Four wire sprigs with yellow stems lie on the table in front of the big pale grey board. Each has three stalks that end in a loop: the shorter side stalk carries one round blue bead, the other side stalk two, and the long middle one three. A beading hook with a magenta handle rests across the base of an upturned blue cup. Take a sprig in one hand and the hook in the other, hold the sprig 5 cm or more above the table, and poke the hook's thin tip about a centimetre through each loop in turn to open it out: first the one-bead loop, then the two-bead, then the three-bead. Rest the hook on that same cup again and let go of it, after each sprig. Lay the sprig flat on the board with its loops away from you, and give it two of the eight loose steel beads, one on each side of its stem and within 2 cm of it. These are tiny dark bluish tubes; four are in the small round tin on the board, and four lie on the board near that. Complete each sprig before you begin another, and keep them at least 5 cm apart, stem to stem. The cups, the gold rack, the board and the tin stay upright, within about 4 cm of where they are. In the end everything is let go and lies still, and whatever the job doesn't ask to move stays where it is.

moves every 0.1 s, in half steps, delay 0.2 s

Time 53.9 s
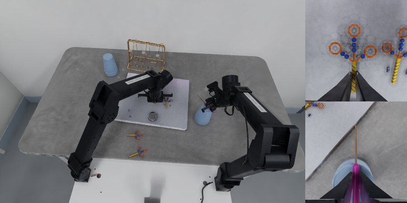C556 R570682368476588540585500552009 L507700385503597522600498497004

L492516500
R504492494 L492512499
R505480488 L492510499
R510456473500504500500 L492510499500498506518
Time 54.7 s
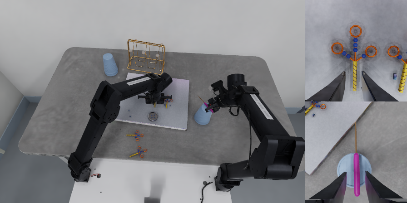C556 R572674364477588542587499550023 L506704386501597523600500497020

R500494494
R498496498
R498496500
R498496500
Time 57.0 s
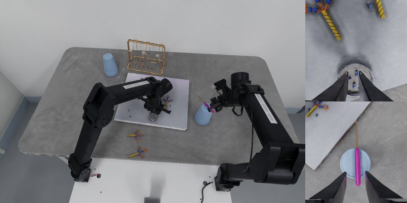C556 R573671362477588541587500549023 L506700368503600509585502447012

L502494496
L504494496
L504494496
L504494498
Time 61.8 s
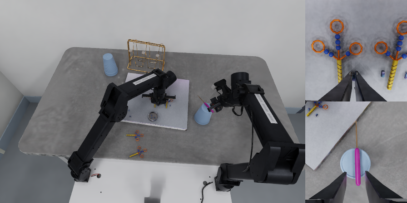C556 R573671362477588541587500549023 L511705385500600509600501493003

hold
L498500500500500500514
L498500500500500500509
L498500500500500500506
L504500498
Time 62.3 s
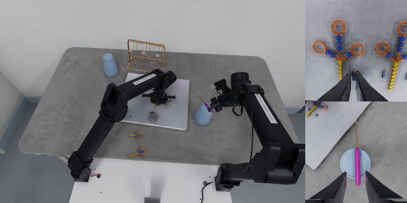C556 R573671362477588541587500549023 L511705385499600510600502493009

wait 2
L502492498
L502484498
L499474490498504498500
L497460482498510498500
L485464451500528498500
L473474422500546500500
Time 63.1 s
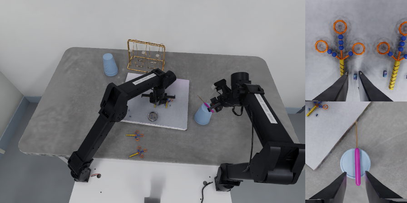C556 R573671362477588541587500549023 L510704384499600509600502493012

L474484407502558498500
L478486409504562496500
L486486439504548494500
L498486466504532494500
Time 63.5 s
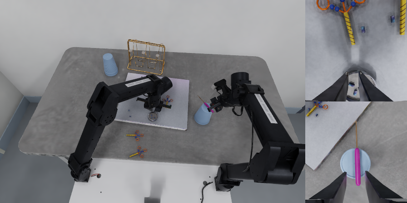C556 R573671362477588541587500549023 L504701369500600507594503467012

L503490490504514496500
L506490496502506498500
L506490500
L504488500
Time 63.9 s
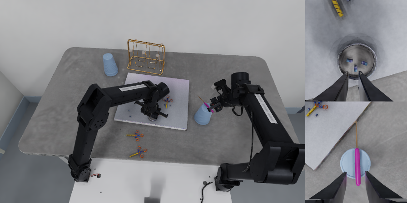C556 R573671362477588541587500549023 L502701363503600507588501452012

L504488500
L504488500
L504490500
L504492500
L502496500
hold
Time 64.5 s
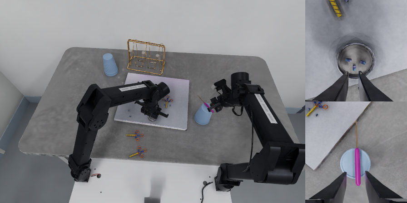C556 R573671362477588541587500549023 L502700362503600508587501451012

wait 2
L500504500
L500510502
L500520502500502500500
L500532502
L498532500
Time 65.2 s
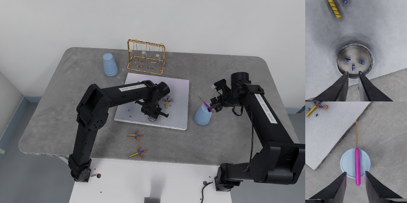C556 R573671362477588541587500549023 L503700363504600508587501450012

L498526500
L498516500
L498512500
L498510500
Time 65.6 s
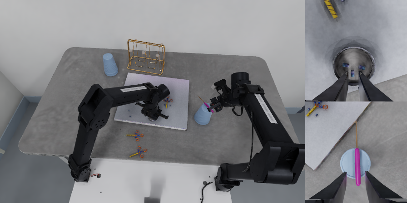C556 R573671362477588541587500549023 L503703363504600508586501450012

L498508500
L496508500498500500488
L496508500498500500488
L498508500
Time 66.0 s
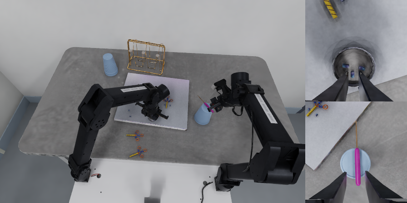C556 R573671362477588541587500549023 L503704363504600508586501450008

L498508500
L498506500
L498498500
L498488500
L498474504500496500498
L499460510500494502498
L501464542500474500498
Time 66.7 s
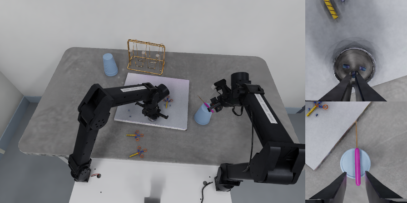C556 R573671362477588541587500549023 L502703363504600508586500450003

L502474570502456500498
L496492592500442502498
L496496598500436502498
L495508574500450502498
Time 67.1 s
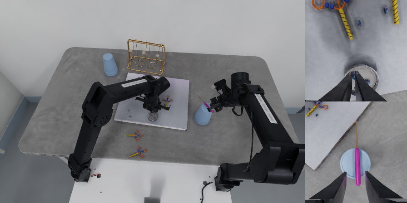C556 R573671362477588541587500549023 L504700372503600508594500465003

L493518543500466502498
L497518514500484502498
L500516506502492502498
L500504504
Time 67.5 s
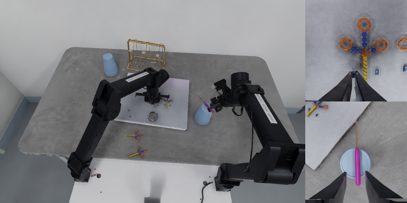C556 R573671362477588541587500549023 L503704385500600508600501491003

L498500502
hold
hold
hold
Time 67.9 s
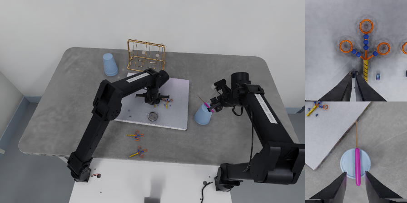C556 R573671362477588541587500549023 L503705385500600508600500493003

hold
hold
hold
hold
hold
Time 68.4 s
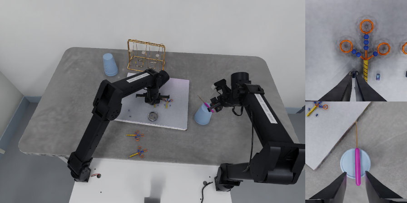C556 R573671362477588541587500549023 L503705385500600509600501494003

L500500502500500500514
L498500502500500500509
L500500500500500500505
hold
hold
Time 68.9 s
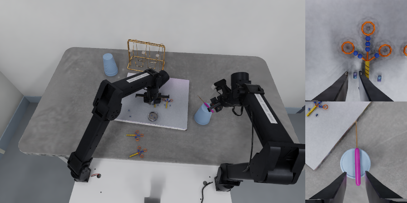C556 R573671362477588541587500549023 L503705385499600510600502494012

hold
L502492498
L502484498
L497472486498506498500
L493458476500512498500
L482462441504528498500
L476476411506542496500
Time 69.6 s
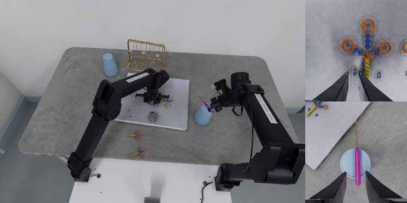C556 R573671362477588541587500549023 L502703384499600509600501493012

L473486381508558494508
L470488372509568489508
L468486366511572489505
L470488368511572489500
